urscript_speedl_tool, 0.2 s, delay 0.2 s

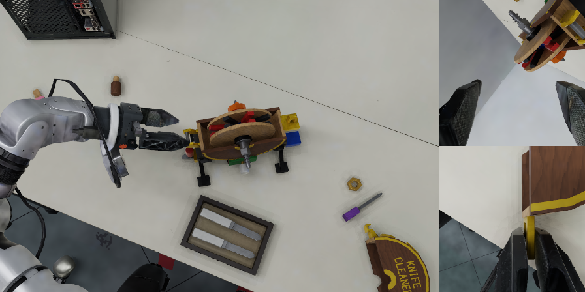R 306 917 -51, -9 87 49, 99 0 17, 5. L -67 726 257, 92 39 4, -29 61 73, 65. Camera 942, 0 95 30, 100 0 0

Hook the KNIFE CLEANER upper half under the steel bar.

speedl(in_tool([0.097, -0.007, -0.082, -0.16, 0.20, -0.35]), a=5) # right
rq_move(255) # right
speedl(in_tool([0.009, -0.054, 0.037, -0.23, 0.16, -0.95]), a=5) # left
rq_move(16) # left
